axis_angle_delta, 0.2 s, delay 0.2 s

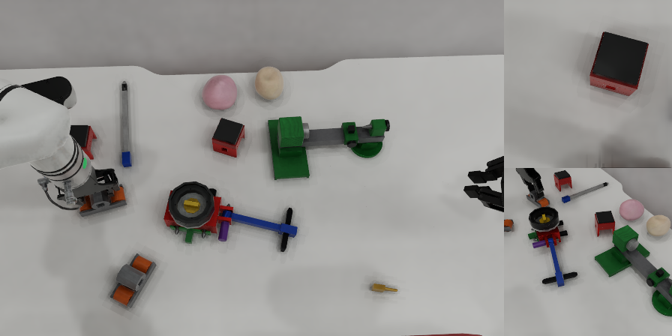R 359 -273 191, 30 59 -75, 89 -45 0, 17. L 435 274 47, 17 4 -98, 24 -97 0, 40. Camera 95 37 796, 45 -2 -90, -5 -100 0

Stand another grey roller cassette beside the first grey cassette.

right position: 0.0 0.0 0.0; rotation: -0.81 0.02 -0.59 0.1; gripper: 1.6
left position: 0.2 -0.2 -0.6; rotation: 0.00 0.08 1.00 0.6; gripper: 2.7
